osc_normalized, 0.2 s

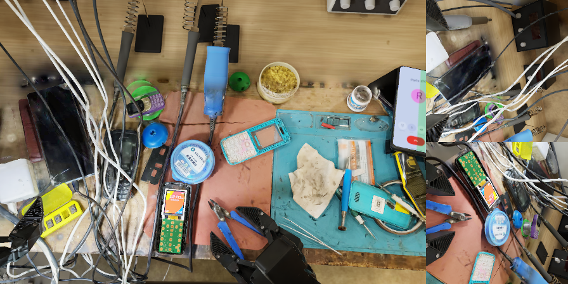R 230 25 18, 55 57 -61, 72 -69 0, 52. L 262 341 119, 78 -18 -60, -25 -97 -3, 108. Camera 156 51 752, 27 1 -96, 5 -100 0

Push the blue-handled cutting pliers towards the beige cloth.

[-0.001, 0.003, 0.007, 0.004, -0.003, -0.004, 0.82, 0.000, 0.000, 0.000, 0.000, 0.000, 0.000, -1.00]
